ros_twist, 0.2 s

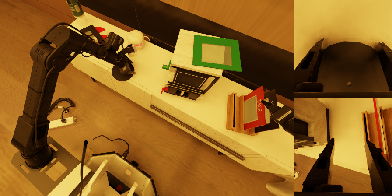R 528 -298 482, 62 46 -64, 17 -87 -46, 40. L 511 279 285, 46 -36 -81, -62 -78 -1, 72. Camera 183 -33 919, 32 21 -92, 54 -84 0

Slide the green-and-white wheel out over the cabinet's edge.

right_twist: {linear: {x: 0.015, y: 0.052, z: 0.016}, angular: {x: 0.61, y: 0.09, z: -0.14}}
right_gripper: {position: 0.040}
left_twist: {linear: {x: -0.032, y: 0.056, z: 0.009}, angular: {x: 0.00, y: -0.01, z: 0.06}}
left_gripper: {position: 0.072}
